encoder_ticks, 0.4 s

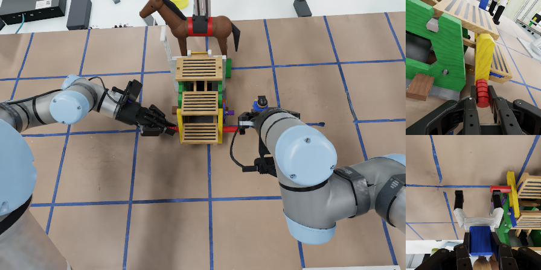R joints 106 -92 133 -172 -99 191, 487 -142 206, 65 2 -76, -3 100 0, 35. L joints -81 -124 -104 -83 36 107, 524 110 57, -25 -86 -45, -90 3 44, 20. Camera 175 -20 791, 40 4 -91, -2 -100 -5
3251,1007,3560,96,922,4222,35,1131,640,868,1100,2462,3269,20

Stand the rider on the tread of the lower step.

3324,939,3620,111,853,4297,0,1131,640,868,1100,2462,3269,0
